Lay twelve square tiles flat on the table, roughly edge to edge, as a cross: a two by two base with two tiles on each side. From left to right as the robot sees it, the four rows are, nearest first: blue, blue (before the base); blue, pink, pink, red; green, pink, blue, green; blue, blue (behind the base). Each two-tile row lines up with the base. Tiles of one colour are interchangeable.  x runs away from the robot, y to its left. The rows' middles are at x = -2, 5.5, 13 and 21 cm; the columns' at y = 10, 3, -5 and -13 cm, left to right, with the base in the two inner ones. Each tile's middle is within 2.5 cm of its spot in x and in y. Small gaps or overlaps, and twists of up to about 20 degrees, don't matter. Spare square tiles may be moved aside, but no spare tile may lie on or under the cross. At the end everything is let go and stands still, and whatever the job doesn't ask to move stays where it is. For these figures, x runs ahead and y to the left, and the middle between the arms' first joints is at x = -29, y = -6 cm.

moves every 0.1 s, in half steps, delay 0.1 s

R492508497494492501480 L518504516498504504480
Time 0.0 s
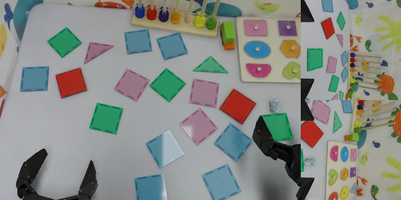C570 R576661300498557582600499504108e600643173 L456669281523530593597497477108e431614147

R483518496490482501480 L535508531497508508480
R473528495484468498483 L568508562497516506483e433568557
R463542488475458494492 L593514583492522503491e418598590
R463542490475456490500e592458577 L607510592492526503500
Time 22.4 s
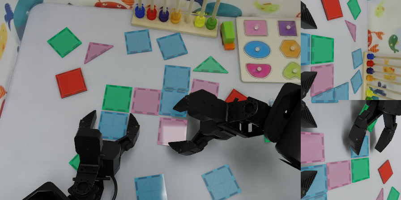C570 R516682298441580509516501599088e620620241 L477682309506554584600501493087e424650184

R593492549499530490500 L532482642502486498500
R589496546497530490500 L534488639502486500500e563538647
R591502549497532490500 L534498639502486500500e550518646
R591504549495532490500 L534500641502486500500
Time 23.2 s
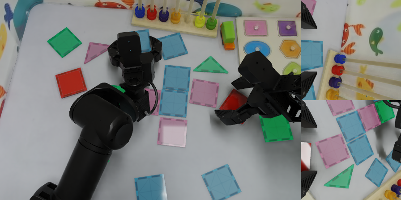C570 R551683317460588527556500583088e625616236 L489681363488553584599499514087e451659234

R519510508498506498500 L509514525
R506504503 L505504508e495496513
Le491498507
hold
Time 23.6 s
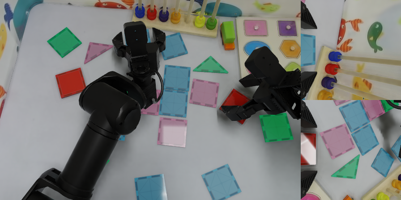C570 R555685319462588528559500581088e625616236 L490682369486553584599500516087e453657241

hold
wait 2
L500524500
L500544500
L500542496
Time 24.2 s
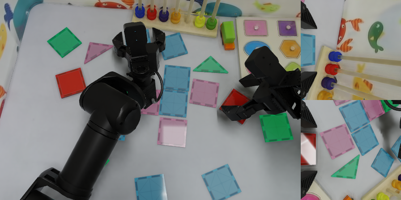C570 R555685319462588528559500581088e625616236 L490685369486552584599500516087e452657241

L500528496e471496513
L500510500498500500493e464492522
L498500502500500502493
L502496502502500500478
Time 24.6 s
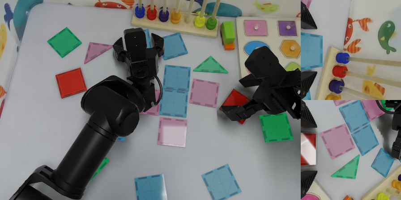C570 R555685319462588528559500581088e625616236 L490689369486553583599500517085e448656243

L500500498500500500481e490498505
L498502498500500500486e490498505
L500502500500500502491
L500502500500500500491
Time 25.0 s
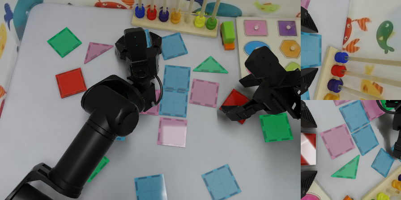C570 R555685319462588528559500581088e625616236 L490689369486553584599500517074e447656243

L502502498498500500491
L500492498
L500480498
L506458483502506500490
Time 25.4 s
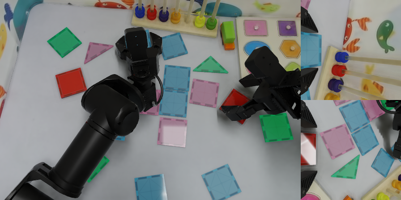C570 R555685319462588528559500581088e625616236 L490689368486554583599500516074e446656244

L511440469502510498490e452496501
L520458438502518498490e434500482
L532476416504524502490
L540502398500528500490
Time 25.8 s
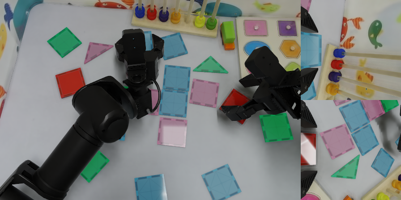C570 R555685319462588528559500581088e625616236 L493680360494553585600500508074e438656241

L540506396500528500490
L525510425500520500490
L519512450500514500490
L506504479
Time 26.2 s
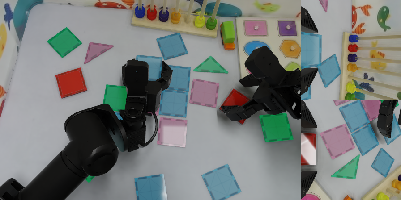C570 R555685319462588528559500581088e625616236 L499682343508553584600500491074e428657232

L503500494
hold
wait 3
R502462500502514502500 L500510500
R504426502505528506500 L500524500
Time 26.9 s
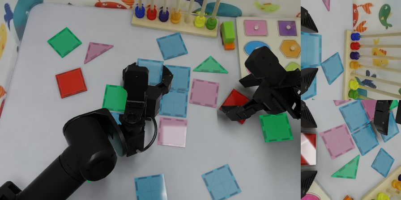C570 R555684318463589528561500579088e624617236 L500683341509553584599500489074e427656230

R505418508511550509500 L500530498
R511434507515568511500 L500524496
R510456497515578513500e479562452 L500512498498498500514
R520462496517592514500e492548435 L500506498498498500513
